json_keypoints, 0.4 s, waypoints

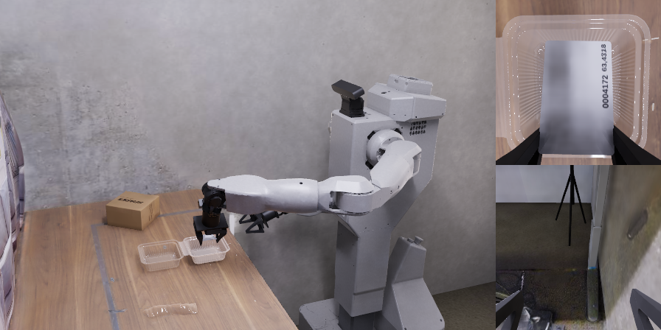R 448 -254 -146, 94 0 -35, 0 -100 0, 89. L 739 227 77, 0 -34 -94, -100 4 -1, 53. Base. Camera 1132 1745 915, -31 -89 -34, -94 33 0
{"right": {"points": [336.1, -253.6, -103.3, 448.3, -199.0, -145.7, 448.3, -308.2, -145.9]}, "left": {"points": [739.5, 267.6, 189.6, 702.2, 228.5, 76.4, 775.6, 225.4, 77.1]}, "base": [0.0, 0.0, 0.000]}

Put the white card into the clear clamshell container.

{"right": {"points": [336.1, -253.6, -103.3, 448.3, -199.1, -145.7, 448.3, -308.1, -145.9]}, "left": {"points": [738.2, 266.6, 161.3, 702.2, 228.0, 48.3, 769.9, 224.9, 48.2]}}
